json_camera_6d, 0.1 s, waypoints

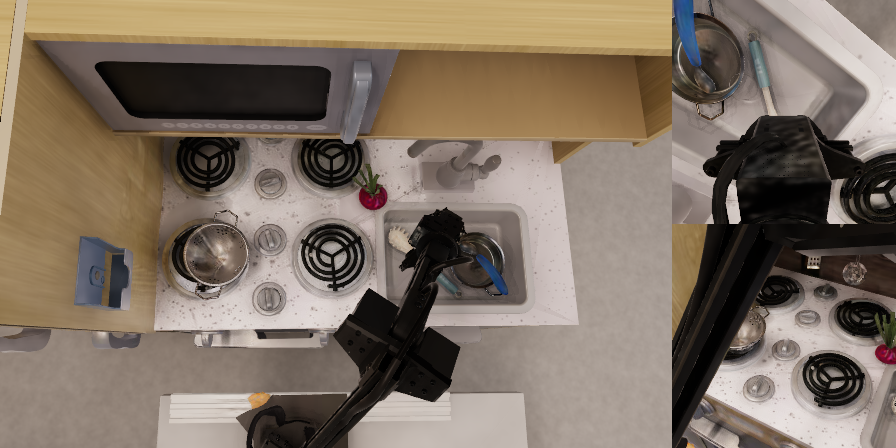R 139 52 855, -6 31 95, -81 54 -22, 25. Camera 917, 7 -22 -97
{"arm": {"position": [0.139, 0.052, 0.855], "rotation": [0.580, 0.785, -0.217, -0.812, 0.539, -0.224], "gripper": 0.025}}

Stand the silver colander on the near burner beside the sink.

{"arm": {"position": [0.061, 0.041, 0.815], "rotation": [0.505, 0.862, -0.047, -0.825, 0.466, -0.320], "gripper": 0.031}}
